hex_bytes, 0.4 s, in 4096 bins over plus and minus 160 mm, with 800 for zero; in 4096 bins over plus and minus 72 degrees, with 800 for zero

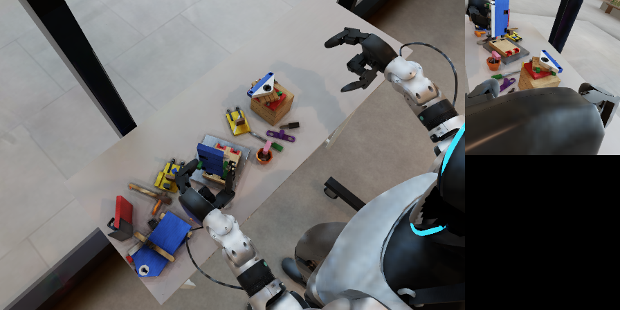R 238 552 479, -93 30 -18, -27 -26 93, 100, tips -25 25 128, -31 139 123, -51 43 53. L -46 617 245, 35 1 94, -94 0 35, 67, tips 22 40 128, 21 113 127, 47 33 51. Camera 719, 0 91 41, 100 0 0

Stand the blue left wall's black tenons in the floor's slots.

8008008008008008000008008008008008008008008008008747F680F8127F47FA93C800800800800800800800800800
